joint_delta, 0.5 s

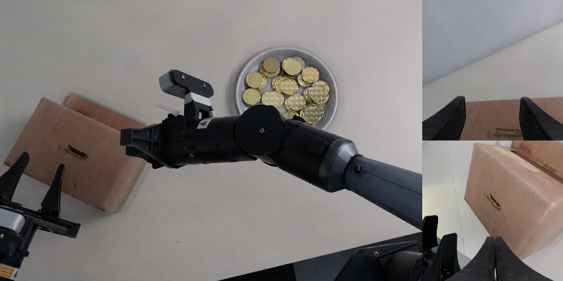R joints 37 103 -64 77 25 -8, 278 96 188, 21 79 -58, -8 -58 -81, 0. L joints 16 67 -6 56 -54 -16, 273 233 197, 87 -42 -24, -47 -85 -22, 45. Camera 144 7 769, 20 -4 -98, -20 -98 0

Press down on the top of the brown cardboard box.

R501502497500504502500 L500500500497504499501
